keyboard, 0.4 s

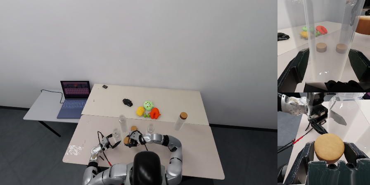R -79 873 292, -86 50 4, 6 2 100, 48. L -151 914 329, 81 3 59, 59 -1 -81, 63. Camera 1017, 0 77 64, 100 0 0

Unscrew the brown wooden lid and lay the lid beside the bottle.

R> a1 f47 s2 e10 j1 x44 L> x41
